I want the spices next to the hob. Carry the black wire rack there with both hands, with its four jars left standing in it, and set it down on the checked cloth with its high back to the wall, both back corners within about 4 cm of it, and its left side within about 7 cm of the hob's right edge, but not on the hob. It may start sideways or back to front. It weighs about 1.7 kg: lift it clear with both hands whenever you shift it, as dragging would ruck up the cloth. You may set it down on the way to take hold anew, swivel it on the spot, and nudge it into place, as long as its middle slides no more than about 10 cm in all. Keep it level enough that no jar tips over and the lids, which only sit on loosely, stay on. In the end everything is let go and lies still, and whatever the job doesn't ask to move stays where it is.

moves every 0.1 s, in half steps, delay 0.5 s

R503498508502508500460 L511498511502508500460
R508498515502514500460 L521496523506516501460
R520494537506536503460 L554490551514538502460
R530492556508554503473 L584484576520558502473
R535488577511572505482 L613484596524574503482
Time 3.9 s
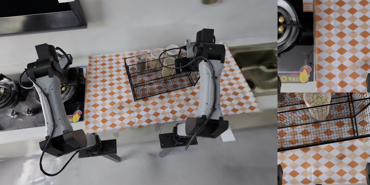C561 R555648366494589545599500512098 L418648352494589545599500512098

R540484587517584506495 L628482606528582503500
R544490588517590506500 L641484603528586503500
R544496584517594506500 L647486598526586501500
R543506578516596504500 L653500583520584500500
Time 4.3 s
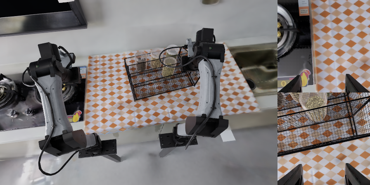C561 R557648368497589545600502503043 L422648356497588547600501503043

R542516573512596503500 L657512569514584500500
R541526565510594499500 L657528551506582499500
R541534557507590495500 L658536539502580496500
R537546543501586488500 L654546526498576496500
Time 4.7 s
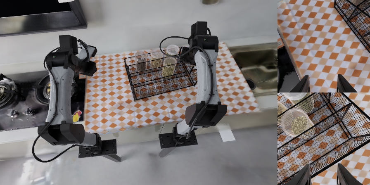C561 R561650381512588545594504467032 L442649370517584551593504463032

R536550535500582484500 L651552514497572496500
R532548522498572482500 L630548506495562495500
R531544510496562479500 L611542497495554493500
R526526499496546481500 L578528491495540493500
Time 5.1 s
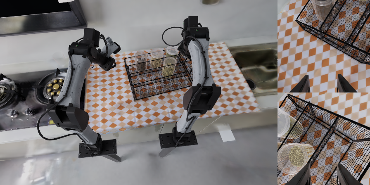C561 R566655394529588539571507430032 L467654380536584541569506428032

R521514492498534482500 L554516488497530494500
R516500488498522486500 L532502488497518494500
R512494487497512488500 L519496490497512494500
R509492489497508490500 L515494492497508496500
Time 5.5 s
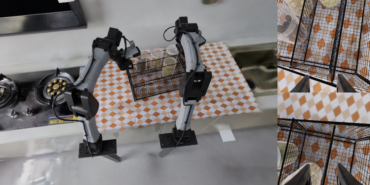C561 R569665402544586524542504409032 L489665384547585524541503409032

R507494491495504489500 L513496491497506496500
R507494491495504491500 L513500491497506496500
R505496491493502491500 L511502491495506495500
R505496493495502493500 L511502493496504498500
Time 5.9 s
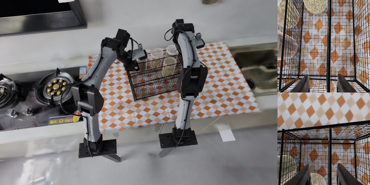C561 R571669403551584517527503404032 L496668384550585517529502404032

R503500492495500495500 L507502495
R502500496 L504500497
hold
hold
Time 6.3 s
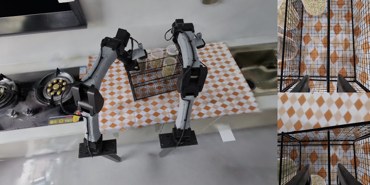C561 R572668403553583516525503403032 L497667384551584516527502404032

hold
hold
R502518500 L502516500
R506538501 L506534501
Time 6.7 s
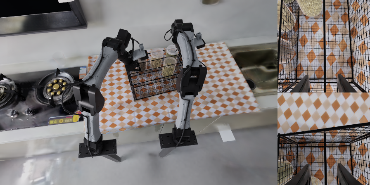C561 R572668402555582514525500403032 L498668383552584514526500403032

R514560502 L514556504
R522558505 L519562506
R529540513512500501500 L527550513506500497500
R536526516518500500500 L528544517508498497500
R526502515518500500500 L520524518508496497500
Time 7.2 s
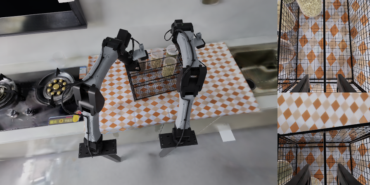C561 R572670402555582513525498403032 L498669383552584514526500403032

R515486512516498502500 L510518515504496498500
R507474511514496502500 L503510512502494498500
R503476504512496501500 L499512510
R504478500510498501500 L497512506
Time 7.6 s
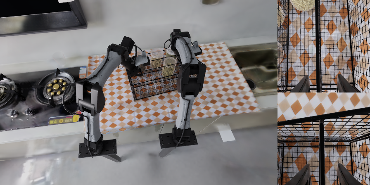C561 R575684401556583507524492403032 L501680382552585510524498403032

R504478498508498501500 L496514503
R504480498506500501500 L496512502
R502488496 L496506503
L498502504
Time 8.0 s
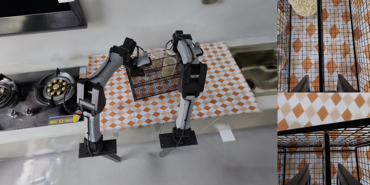C561 R577686403556582510524496403032 L504681383553584513523500403032

hold
R500504498
hold
hold
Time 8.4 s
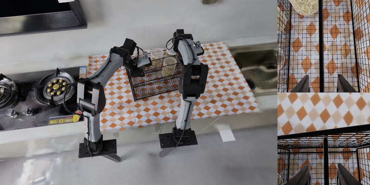C561 R577683403556582513525499403032 L504682384553583513525499403032

hold
hold
R498502500500500502468 L498500500500500502468
R498502500500500502468 L498500500500500502468
R498502502500500502488 L500500498500502500488
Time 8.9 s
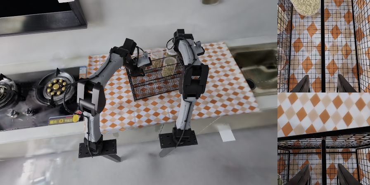C561 R578683403556582513524499403032 L504682384553583514525500403032

hold
hold
hold
R504474515514502498498 L511462511513502493498
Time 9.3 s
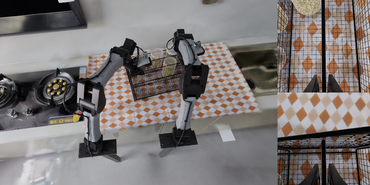C561 R578683403556582513524499403008 L504682384553584514525500403008

R509448527527504493498 L521424523526506485498
R512422532533506492498 L527392527535508480498
R514394536539508491498 L530358532541510475498
R514378534537508490498 L531336528541510475498
R514366534538506488498 L529318526543508475498
R513368542540502489498 L531328526544504473498
R513384546539500491498 L534344520542500473498
R507396555537490490498 L537358510540488473498
R500398564539480491498 L540358501538478470498
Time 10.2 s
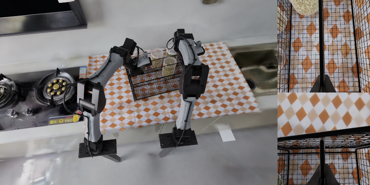C561 R577681402555582513524499403003 L504680383553584513524500403003

R489398577539466491498 L542356487538464468498
R475398592541456493498 L542352483540452469498
R463394604545448493498 L547356481540440467498
R452390613549444494498 L551358482542434465498
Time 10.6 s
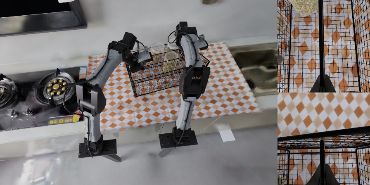C561 R579671404556581517526502404003 L505672384554583517526502403003

R442392614553442494498 L554368486540432465498
R436394611553442496498 L556376489539432464498
R435400603553448498498 L557390497538440466498
R436396595553454498498 L556398503536446466498
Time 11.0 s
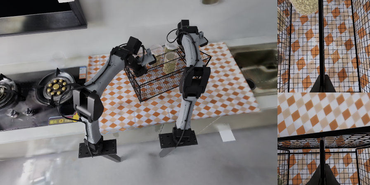C561 R578671408553582523542499409003 L509671376550584522542499409003

R442390584554462502498 L549400512536456468498
R445388576554470504498 L543400515536464472498
R457388569556480507498 L535402524538474472498
R470390565556488507498 L532404532540482473498
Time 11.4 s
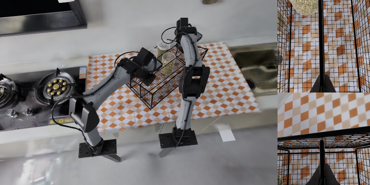C561 R572672417542583537567499426003 L515671366540584536567500426003

R481400560557496509498 L530414538540490473498
R487408559557500509498 L529420544540494473498
R489412559557502509498 L529426546540496473498
R491410559558502507498 L531426546542496473498
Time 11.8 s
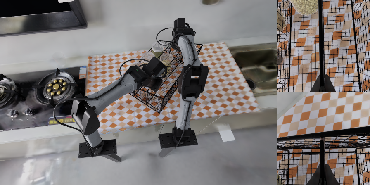C561 R566673422535583545580498441003 L520672360533584543580499441003

R493412558554502506498 L531430546539496474498
R496418554548502506498 L529434544535496478498
R497434542536500504498 L524446535526496483498
R498458530524498503498 L519462524518496488498
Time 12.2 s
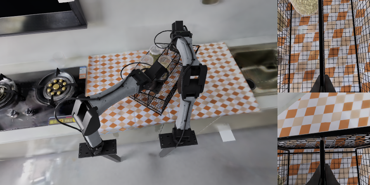C561 R563679423532583545583498444003 L521677359530585544583499444003

R500482516512498499498 L512484514507496493498
R502506502500496498498 L504508502498496498498
R502500502500496498534 L503502504500496498534
R502496502500496498534 L505496505500496498534
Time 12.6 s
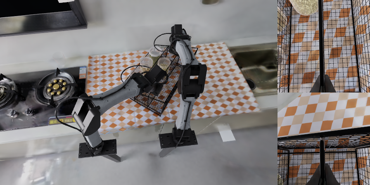C561 R563683424531583547583500445003 L521682360529584545583501445003

R502494504500498500522 L505496505500498498523
R502494504 L503492504
R500494504 L503488504
R501492508 L506488503
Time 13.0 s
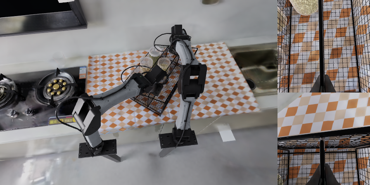C561 R563683424531583547584500445008 L521682360529584546584501445008

R501490508 L506488503
R501490508 L506488503
R499494506 L503488504
R500498504 L503488504
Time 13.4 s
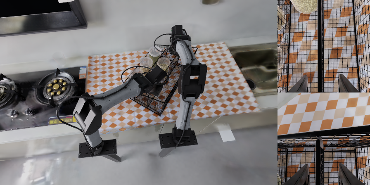C561 R563684423530584546584499446035 L521683360528585545584500446036

R500500504 L504490502
L502494502
hold
hold
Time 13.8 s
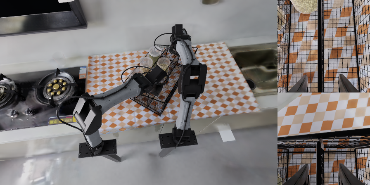C561 R563683424530583547584500446035 L521683360529585545584500446036

hold
hold
hold
hold
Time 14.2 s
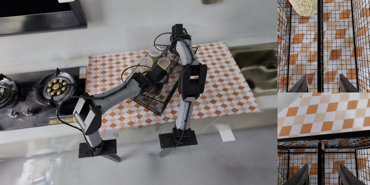C561 R563682424530583547584500446035 L521682360529584546584500446036

hold
R494496497 L492492497
R489490493 L487486494
R482468484 L480464483
R481448472 L477442473
R474424463 L476414467
R473410453 L474396465
R476396447 L472396462502502498500
R481390443502506498500 L466406462502502502500
R484400450514506498500 L449436490506526515500
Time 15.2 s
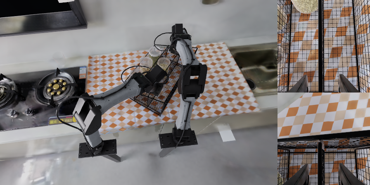C561 R563681424530583547584500446035 L520682359528585545584501446036

R485414456525506497500 L433462518513550526500
R486436462529506497500 L421486535516570534500
R489448475532506498500 L419496541520582539500
R492466485531508498500 L430502530518594538500
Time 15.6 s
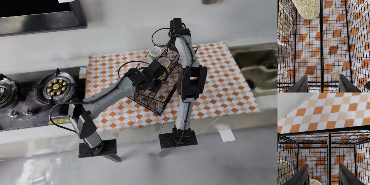C561 R558670421529583549585501448035 L518667356531583546584499445036

R491478487529508497500 L437508521516602536500
R491484487525508497500 L434516514510604535500
R490486483521506496500 L432524510504606533500
R490494481515506496500 L428538499494606530500
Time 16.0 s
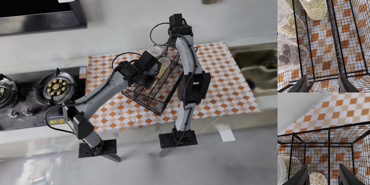C561 R555658416529577557585506448035 L508662361529585545572512431036

R491506475509506495500 L425554489485606526500
R491526471501506494500 L426566477476604517500
R494540467493508491500 L431566470469602508500
R498542468491508491500 L447560468468590496500
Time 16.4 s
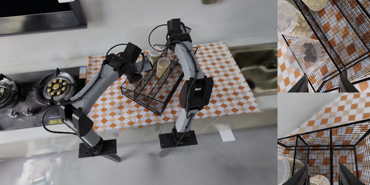C561 R553658414531571563585509448035 L495663367530588538535527410036

R500538468491508491500 L462552467469580488500
R503530472493506493500 L482536466476560485500
R505522476495506495500 L494522467482546484500
R504510480497506496500 L504508468486530486500
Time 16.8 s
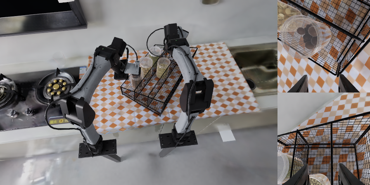C561 R551661411533570564585507448035 L480671370529594519489523403036

R504506482498506496500 L507500473489518489500
R504506482498506496500 L507500477489510491500
R504506482 L507502479489504493500
R504506482 L507502479487502492500
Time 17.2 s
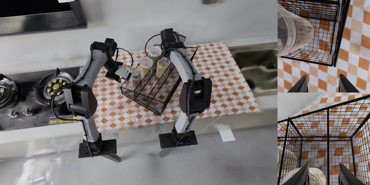C561 R550667408535572559585502448035 L472679371531595498457512410036

R504506484 L506502481487502492500
R502504486 L504502482489500493500
R503498488 L503502488493500495500
R503494492 L501502492
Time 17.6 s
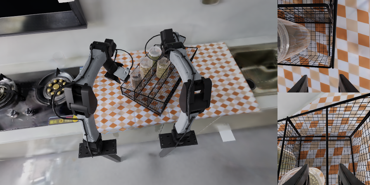C561 R550668408536572559585501447035 L472679369533594495449513415036

R503494494 L500502496
R500496498 L500504498
L498504498
L498504500
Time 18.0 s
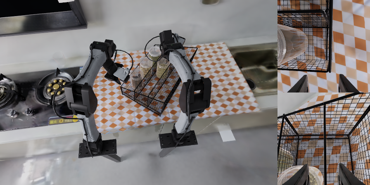C561 R550669407538572558584499446035 L473679368536593491449511415036

L498504500
L498504500
L498504500
hold
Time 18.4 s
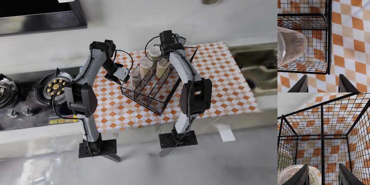C561 R551668406539572558583499445035 L473679367537592490449511415036

hold
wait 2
R505518511 L502526498496502503500
R508534519 L502550496491504507500
R514550532 L507574495489506509500
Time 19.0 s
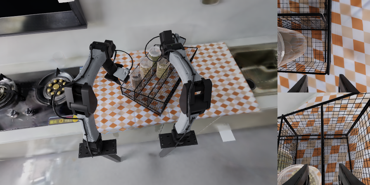C561 R551668406539572558583499445035 L473679367537592489449510415036

R519560543 L510586497491506509500
R522564549 L516578500497506508500
R520562549 L520568502501506506500
R513550544502494502500 L519552506505504505500
R509538539502494502500 L515540506507502505500
R506528531502494502500 L511524507508500503500
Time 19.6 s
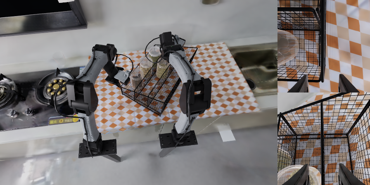C561 R551671407539572558583499445035 L473687365535592482449503414036

R503522525 L507510509508500503500
R500520518 L505502511506500503500
R500520514 L505498507
R501520512 L503498504
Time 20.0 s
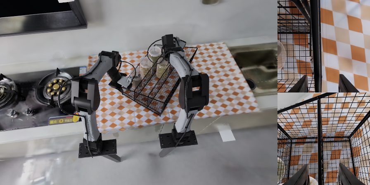C561 R555679411540572557583499444035 L475698363532592478446499416036

R501522512 L503498504
R501520510 L503498504
R501514506 L503496504
R502504502 L502496504
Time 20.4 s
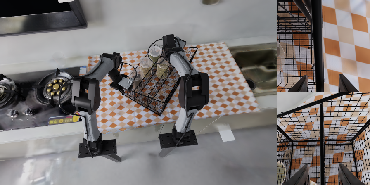C561 R555679413539571559583500445035 L475701364532592479446500416036

L502496504
L502496504
L502496504
L502496504
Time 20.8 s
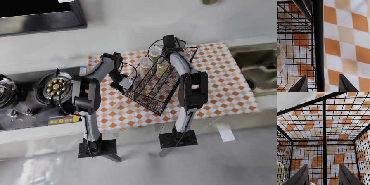C561 R555682414538572558584500446035 L476701364531593480445500416036

L500498502
hold
hold
hold
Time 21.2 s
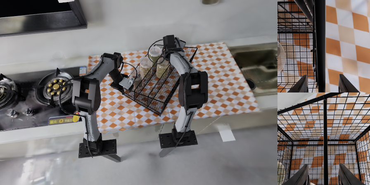C561 R555682415537572558584500446035 L476701364531593480446500416036

hold
hold
R500498500500500500464 L500502498500500500464
R500498500500500500464 L500502498500500500464
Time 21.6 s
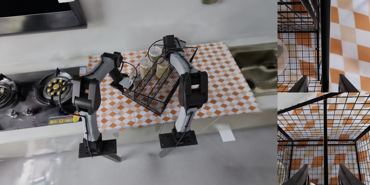C561 R555682415537572558584500446035 L476700365531593481446501416036

R500498500500500500486 L500502498500500500485
R496498500
R496500500
hold
R500448516518502500498 L508486503503498494496
R502398532536504498498 L512472503505498493496
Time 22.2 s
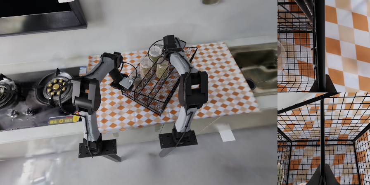C561 R556682415538572558584499445003 L476700364530593480445500416004

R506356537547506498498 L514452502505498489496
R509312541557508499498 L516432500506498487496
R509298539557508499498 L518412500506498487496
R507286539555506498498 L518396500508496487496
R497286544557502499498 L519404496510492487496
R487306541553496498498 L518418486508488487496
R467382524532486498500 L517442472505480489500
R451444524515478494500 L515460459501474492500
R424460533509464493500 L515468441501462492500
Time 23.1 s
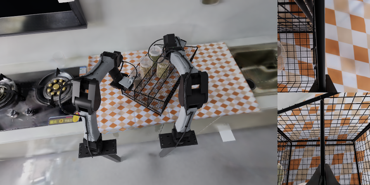C561 R556679415539572558584499445003 L476697364530593479445499416004

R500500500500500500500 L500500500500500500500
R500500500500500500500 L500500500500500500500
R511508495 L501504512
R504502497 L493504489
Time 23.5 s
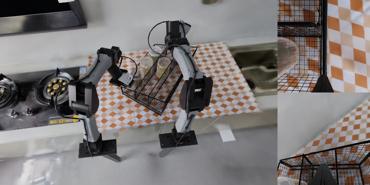C561 R554654421536556574586512450000 L478688363535592485451505413000

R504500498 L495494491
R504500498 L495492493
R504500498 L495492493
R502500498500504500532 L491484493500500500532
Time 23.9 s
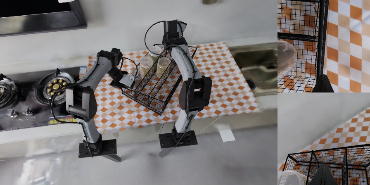C561 R550653422531556577589511456000 L479688360536592487456505411000

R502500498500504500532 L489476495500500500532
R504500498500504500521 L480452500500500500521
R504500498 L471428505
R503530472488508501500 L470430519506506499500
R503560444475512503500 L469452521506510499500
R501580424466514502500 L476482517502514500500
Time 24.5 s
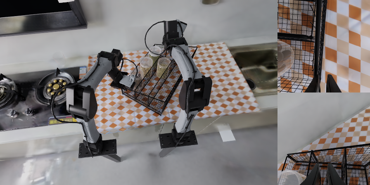C561 R550653422531556577589510456021 L479688360536592486456504410021

R498576413464514502500 L480502518500514502500
R499544427474512501500 L486506514500512502500
R501520442484510502500 L489504511500510502500
R503502462494506501500 L491500507502508502500
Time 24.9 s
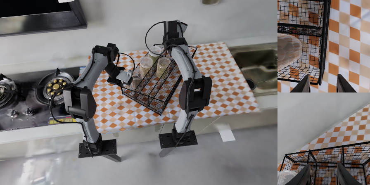C561 R551655421534558574588509453031 L476679363537592491456509410032

R503494476 L491500505
R500490484 L492500503
R499486490 L494500503
R499486490 L494500503
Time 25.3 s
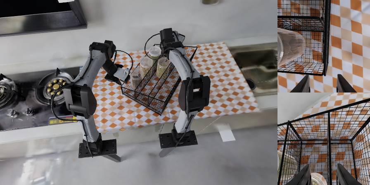C561 R551668411537571560585500447031 L473678366537592490452510413032

R499486490 L494500503
R499488492 L494502501
R499492494 L494502499
hold
